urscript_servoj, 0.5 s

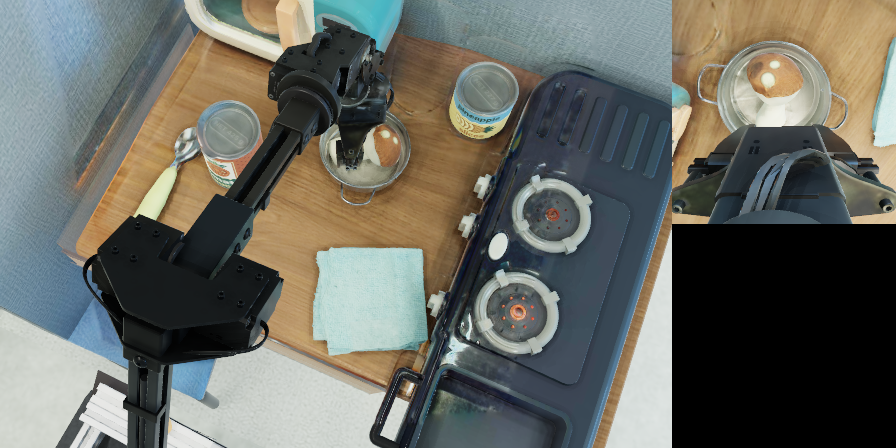R joints 3 28 -9 0 69 62, 409 21 71, -1 -3 -100, -87 -50 2, 40. Camera 103 -118 771, 29 15 -94, 44 -90 0
servoj([0.0545, 0.4954, -0.1648, -0.0023, 1.2110, 1.0891])
rq_move(58)

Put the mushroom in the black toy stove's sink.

servoj([0.0547, 0.5077, -0.1652, 0.0111, 1.1932, 1.1023])
rq_move(57)
